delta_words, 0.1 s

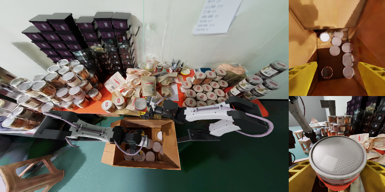R -17 524 235, -94 17 30, 31 3 95, 80. L -18 702 37, 56 82 -11, -13 -4 -99, 93. Camera 974, 0 86 51, 100 0 0

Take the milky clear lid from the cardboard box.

R right 0 close 41 L left 1 down 102 away 8 tipaway 3 ccw 2 tipleft 6 open 1
